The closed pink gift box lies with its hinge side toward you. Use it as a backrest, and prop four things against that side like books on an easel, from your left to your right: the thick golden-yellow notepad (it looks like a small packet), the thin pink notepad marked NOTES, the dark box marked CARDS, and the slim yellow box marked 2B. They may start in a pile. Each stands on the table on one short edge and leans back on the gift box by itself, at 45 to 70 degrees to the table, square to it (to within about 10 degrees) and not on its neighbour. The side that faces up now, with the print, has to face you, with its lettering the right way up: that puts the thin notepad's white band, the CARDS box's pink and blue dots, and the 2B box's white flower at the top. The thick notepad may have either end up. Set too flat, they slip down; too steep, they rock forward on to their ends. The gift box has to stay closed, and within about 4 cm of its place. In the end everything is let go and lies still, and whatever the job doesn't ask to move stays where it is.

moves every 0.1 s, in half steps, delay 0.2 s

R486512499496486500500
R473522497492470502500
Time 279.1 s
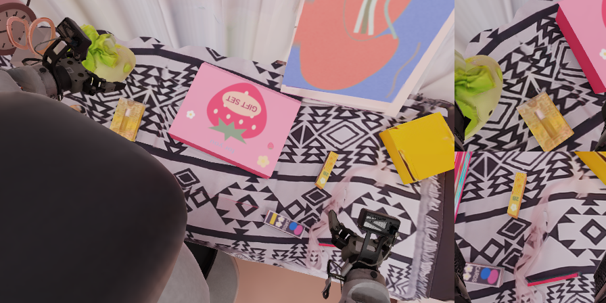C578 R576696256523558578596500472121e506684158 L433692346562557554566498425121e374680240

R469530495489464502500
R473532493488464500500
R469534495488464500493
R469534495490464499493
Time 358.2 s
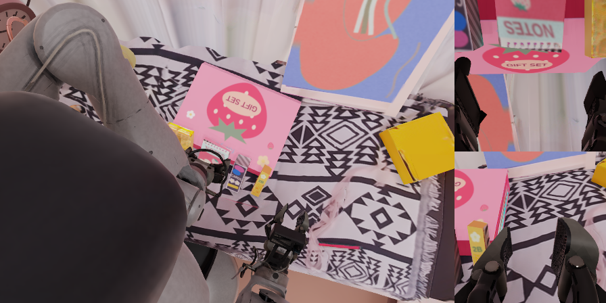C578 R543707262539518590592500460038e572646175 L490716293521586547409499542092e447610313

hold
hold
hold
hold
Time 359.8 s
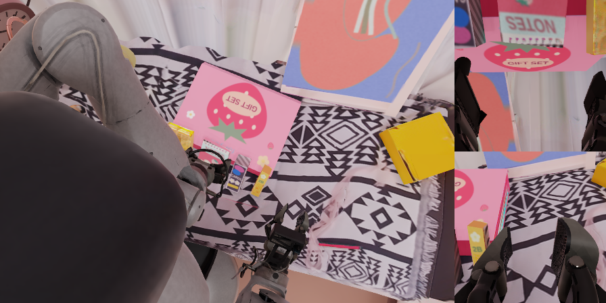C578 R543707262539518590592500460038e572646175 L490716293521586547409499542092e448609313

hold
hold
hold
hold
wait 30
done
